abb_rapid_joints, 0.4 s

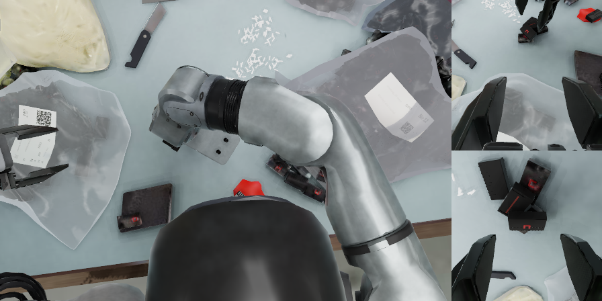R joints -117 -3 99 36 -44 -57 38, 272 71 59, 24 1 -97, -76 63 -19, 54. L joints -40 99 -65 25 -80 -42 -82, 223 252 139, 23 -83 -51, -97 -19 -12, 48. Camera 109 18 698, 16 -1 -99, -9 -100 0
T_ROB_R: MoveAbsJ [-116.6,-3.5,98.8,36.2,-43.6,-56.8,37.5], vmax, fine, tool0;
T_ROB_R: g_MoveTo 54.5;
T_ROB_L: MoveAbsJ [-39.5,99.3,-65.4,25.0,-80.0,-42.4,-82.5], vmax, fine, tool0;
T_ROB_L: g_MoveTo 48.2;

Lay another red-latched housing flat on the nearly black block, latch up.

T_ROB_R: g_MoveTo 55.3;
T_ROB_L: MoveAbsJ [-38.6,101.0,-65.7,24.6,-87.0,-37.6,-80.7], vmax, fine, tool0;
T_ROB_L: g_MoveTo 49.1;
